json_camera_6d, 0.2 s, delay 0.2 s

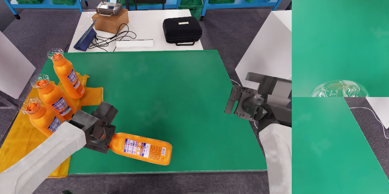R 351 54 599, 25 -16 96, 95 25 -20, 74. L -147 183 653, -18 35 92, 26 -88 39, 52. Camera 727, -1 -58 -81
{"right": {"position": [0.351, 0.054, 0.599], "rotation": [0.210, -0.954, -0.213, 0.946, 0.253, -0.202], "gripper": 0.074}, "left": {"position": [-0.147, 0.183, 0.653], "rotation": [-0.949, -0.310, -0.062, 0.263, -0.882, 0.390], "gripper": 0.052}}

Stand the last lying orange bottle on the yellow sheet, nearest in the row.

{"right": {"position": [0.350, 0.054, 0.599], "rotation": [0.210, -0.955, -0.212, 0.946, 0.253, -0.202], "gripper": 0.074}, "left": {"position": [-0.152, 0.137, 0.620], "rotation": [-0.792, -0.599, -0.116, 0.581, -0.799, 0.157], "gripper": 0.012}}
